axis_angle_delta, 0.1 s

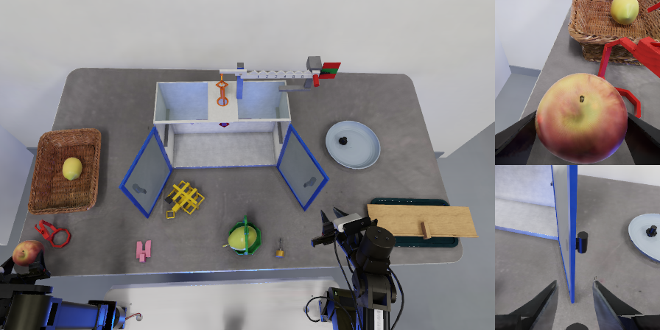R 233 -282 201, 83 22 -51, 26 -97 0, 30. L 163 550 65, 87 11 -49, 16 -99 6, 70. Camera 7 -18 1002, 42 -6 -91, -3 -100 5

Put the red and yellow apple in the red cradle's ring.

right position: 0.0 0.0 0.0; rotation: -0.62 0.76 -0.20 0.1; gripper: 3.1
left position: 0.2 -0.5 0.1; rotation: 0.53 -0.61 -0.59 5.0; gripper: 5.9
